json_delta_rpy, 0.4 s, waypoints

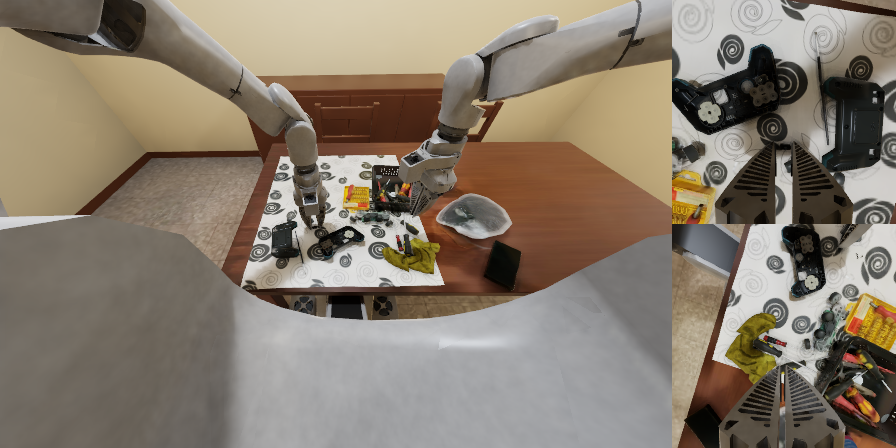R 167 -211 124, 0 0 -100, 94 34 0, 4. L 209 108 16, -1 -1 -100, -18 98 -1, 25. Base. Head 0 51. Camera -238 25 560, 64 1 -77, 0 -100 -1

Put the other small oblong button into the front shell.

{"right": {"position": {"x": -0.1, "y": 0.0, "z": -0.1}, "rotation": {"roll": 0.0, "pitch": 0.0, "yaw": -0.1}}, "left": {"position": {"x": 1.1, "y": 0.8, "z": -0.3}, "rotation": {"roll": 0.3, "pitch": -0.2, "yaw": 0.1}, "grip": 0.10}, "head": {"pan": 0.0, "tilt": -0.1}}
